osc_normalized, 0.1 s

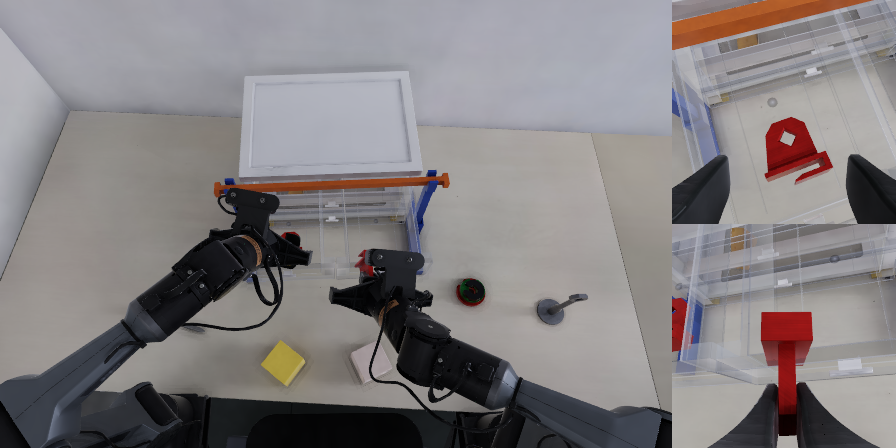R 230 -49 232, 62 27 -74, 8 -96 -28, 8. L 286 111 256, 53 -17 -83, -21 -97 6, 62. Camera 10 -6 937, 41 2 -91, 5 -100 0

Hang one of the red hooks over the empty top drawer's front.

[-0.001, 0.002, -0.021, -0.023, 0.000, 0.002, 1.00, 0.000, 0.000, 0.000, 0.000, 0.000, 0.000, -0.27]
